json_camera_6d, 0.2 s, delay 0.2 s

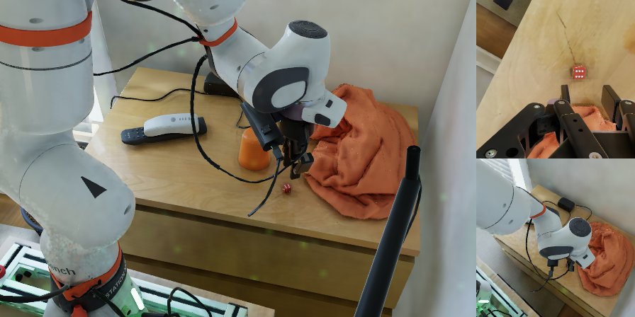R 117 20 1108, -1 71 71, -30 -68 67, 39. Camera 876, 0 -71 -71
{"arm": {"position": [0.117, 0.020, 1.108], "rotation": [-0.955, 0.206, -0.212, -0.295, -0.678, 0.673], "gripper": 0.039}}

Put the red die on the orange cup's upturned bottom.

{"arm": {"position": [0.115, 0.024, 1.110], "rotation": [-0.956, 0.204, -0.209, -0.292, -0.677, 0.675], "gripper": 0.040}}
